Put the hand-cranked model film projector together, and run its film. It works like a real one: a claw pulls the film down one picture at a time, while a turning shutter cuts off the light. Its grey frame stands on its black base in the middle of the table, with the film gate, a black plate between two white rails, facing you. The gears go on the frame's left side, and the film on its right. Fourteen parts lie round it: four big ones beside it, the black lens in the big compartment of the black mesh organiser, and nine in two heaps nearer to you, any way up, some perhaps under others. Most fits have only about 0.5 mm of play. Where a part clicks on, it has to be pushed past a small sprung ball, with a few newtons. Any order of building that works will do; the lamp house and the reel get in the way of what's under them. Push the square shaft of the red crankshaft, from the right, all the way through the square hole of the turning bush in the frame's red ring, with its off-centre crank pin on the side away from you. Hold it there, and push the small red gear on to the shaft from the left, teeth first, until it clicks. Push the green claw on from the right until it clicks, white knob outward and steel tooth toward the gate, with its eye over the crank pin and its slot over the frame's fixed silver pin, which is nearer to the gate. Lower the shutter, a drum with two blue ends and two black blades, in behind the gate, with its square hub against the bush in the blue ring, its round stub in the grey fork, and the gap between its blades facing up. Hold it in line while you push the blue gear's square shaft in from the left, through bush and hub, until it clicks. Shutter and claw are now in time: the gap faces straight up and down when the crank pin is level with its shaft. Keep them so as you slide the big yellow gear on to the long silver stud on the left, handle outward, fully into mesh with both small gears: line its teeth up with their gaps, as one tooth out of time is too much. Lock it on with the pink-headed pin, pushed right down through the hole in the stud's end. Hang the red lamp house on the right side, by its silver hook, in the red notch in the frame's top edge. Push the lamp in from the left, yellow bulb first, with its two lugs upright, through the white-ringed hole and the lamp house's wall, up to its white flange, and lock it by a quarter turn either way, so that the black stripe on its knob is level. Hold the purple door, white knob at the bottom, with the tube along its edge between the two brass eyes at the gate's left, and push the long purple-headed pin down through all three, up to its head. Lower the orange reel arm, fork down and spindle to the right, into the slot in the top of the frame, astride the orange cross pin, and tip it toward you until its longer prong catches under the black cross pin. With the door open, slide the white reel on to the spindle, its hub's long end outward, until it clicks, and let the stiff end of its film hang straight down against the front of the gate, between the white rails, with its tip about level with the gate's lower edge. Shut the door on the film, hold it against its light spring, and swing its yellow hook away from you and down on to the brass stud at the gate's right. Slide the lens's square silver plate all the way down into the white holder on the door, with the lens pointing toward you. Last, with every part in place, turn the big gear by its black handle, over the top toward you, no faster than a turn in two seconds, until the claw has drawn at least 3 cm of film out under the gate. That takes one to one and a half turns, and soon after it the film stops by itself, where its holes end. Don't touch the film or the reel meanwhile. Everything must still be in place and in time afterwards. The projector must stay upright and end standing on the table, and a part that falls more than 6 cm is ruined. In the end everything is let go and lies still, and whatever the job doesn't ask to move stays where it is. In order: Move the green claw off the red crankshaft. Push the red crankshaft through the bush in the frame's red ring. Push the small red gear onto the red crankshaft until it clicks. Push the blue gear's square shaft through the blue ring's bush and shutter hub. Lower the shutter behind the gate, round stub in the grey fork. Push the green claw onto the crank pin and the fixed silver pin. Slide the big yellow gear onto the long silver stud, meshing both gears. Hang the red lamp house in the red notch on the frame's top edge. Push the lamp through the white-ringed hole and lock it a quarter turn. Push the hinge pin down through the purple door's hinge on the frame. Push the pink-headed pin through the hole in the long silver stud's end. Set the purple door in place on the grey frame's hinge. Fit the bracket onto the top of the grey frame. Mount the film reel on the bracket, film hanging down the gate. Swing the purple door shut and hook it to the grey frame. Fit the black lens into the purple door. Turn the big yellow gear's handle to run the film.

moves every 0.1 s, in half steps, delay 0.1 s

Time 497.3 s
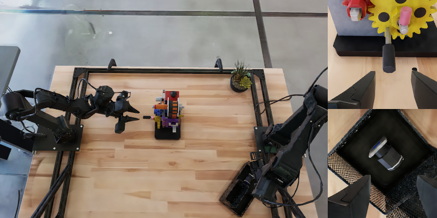C566 R590739277500600501512501401039 L473742347587550498498500400029

R501512499503478497500
R501510499501480499500
R501510499501482499500
R501512501503482500500
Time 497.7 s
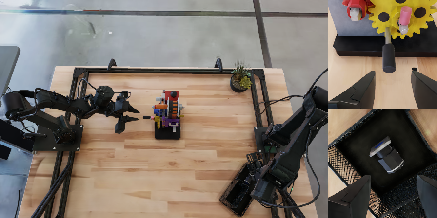C566 R590741277501600503526502404039 L473742347587550498498500400029

R501510501503482500500
R500510500501482499500
R500508500501486499500
R501510501501486499500
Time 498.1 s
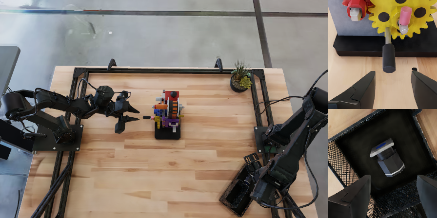C566 R590743277501600503537503407039 L473742347587550498498500400029

R501510501501484499500
R501510501501482499500
R500510500501482499500
R500508500501486499500
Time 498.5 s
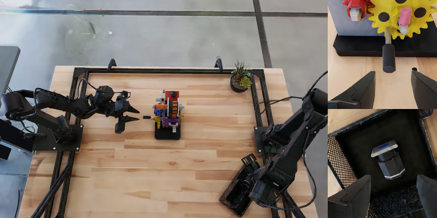C566 R590745277502600504548503412039 L473742347587550498498500400029

R501506501501492499500
hold
hold
hold
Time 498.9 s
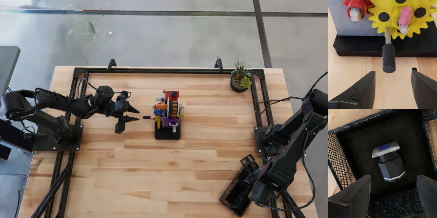C566 R590745277502600505551503414039 L473742347587550498498500400029

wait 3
R500510500
R499516499
R500520500
R501518499
R501512501
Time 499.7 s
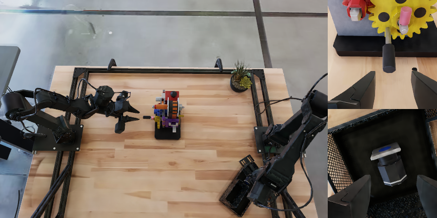C566 R590749277503600505551503414039 L473742347587550498498500400029

R500512500
R500514500
R500514500
R501512501
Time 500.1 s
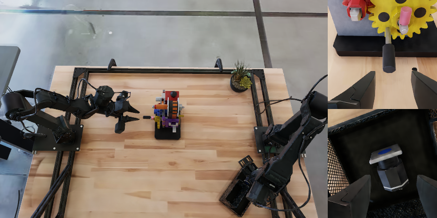C566 R590751277502600505551503414039 L473742347587550498498500400029

R501510501
R501510501
R501510499
R500510500499502501500
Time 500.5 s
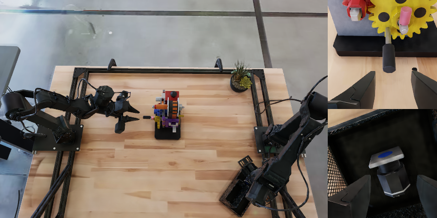C566 R591753278503600505551503414039 L473742347587550498498500400029

R500508500
R500508500
R500508500
R500510500
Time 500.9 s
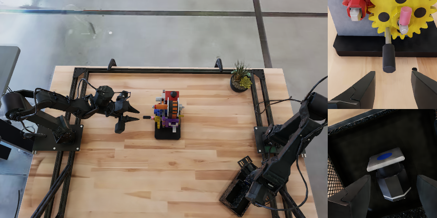C566 R591755278502600504551503414039 L473742347587550498498500400029

R500510500
R501510501
R500508500
R500506500
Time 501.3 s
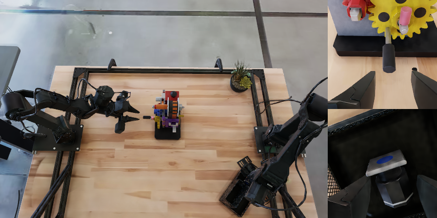C566 R591757278502600504551503414039 L473742347587550498498500400029

hold
hold
hold
hold
R500500500500500500461
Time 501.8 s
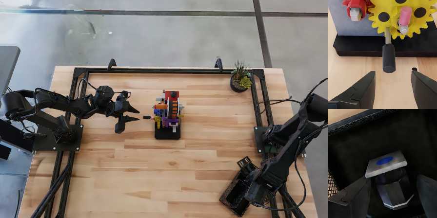C566 R591757278502600504551503414039 L473742347587550498498500400029

R500500500499500499461
R500500500500500500470
R500500500500500500470
R500500500500500500470
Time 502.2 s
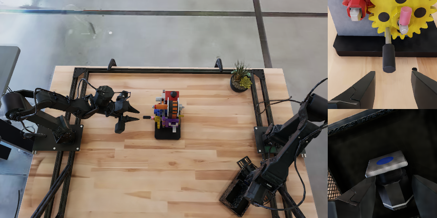C566 R591757278502600504551503414031 L473742347587550498498500400029

hold
hold
R500488500
R500476500
R500470500
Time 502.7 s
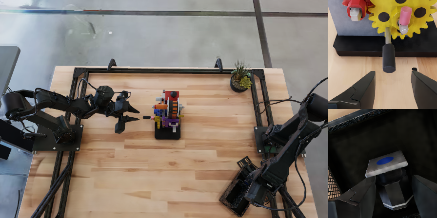C566 R591755277502600504551502414030 L473742347587550498498500400029

R501470501
R501468501
R500468500
R500470500
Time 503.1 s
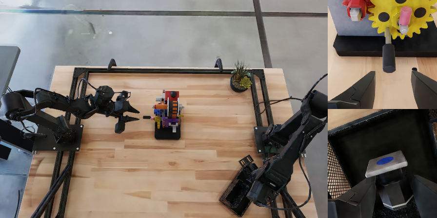C566 R591750278502600504551502414030 L473742347587550498498500400029

R501470501
R500476500
R500488500
hold
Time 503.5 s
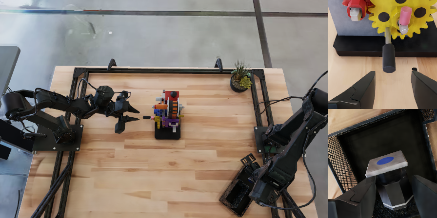C566 R591745278502600505551503414030 L473742347587550498498500400029

hold
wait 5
R494492503500508500490
R488482508500518500490
R482476511500522500490
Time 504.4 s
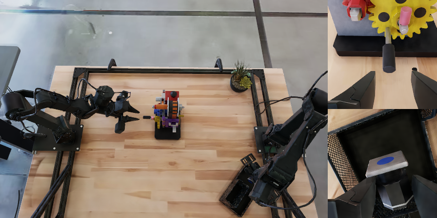C566 R589743278502600504546502411030 L473742347587550498498500400029

R485476511500524500490
R485478511500524500490
R489482509500518500490
R489480512500518500490
